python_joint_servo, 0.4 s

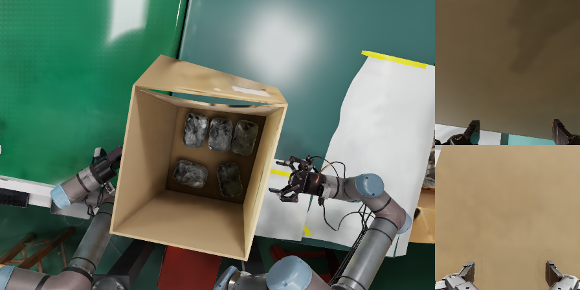R joints 45 -57 88 -9 -34 -25, 528 -327 284, 21 96 20, 96 -23 12, 88. L joints 77 -58 115 -223 -134 -95, 624 114 253, 54 -82 -17, -30 -1 -95, 87. Camera 689 -168 1508, -5 2 -100, 0 -100 -2
right.servo_j([0.792, -0.998, 1.532, -0.154, -0.597, -0.432])
right.gripper.move(0.088)
left.servo_j([1.350, -1.015, 2.004, -3.895, -2.334, -1.656])
left.gripper.move(0.087)

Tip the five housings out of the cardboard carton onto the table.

right.servo_j([0.800, -0.979, 1.532, -0.125, -0.584, -0.427])
left.servo_j([1.347, -0.982, 1.972, -3.915, -2.357, -1.661])
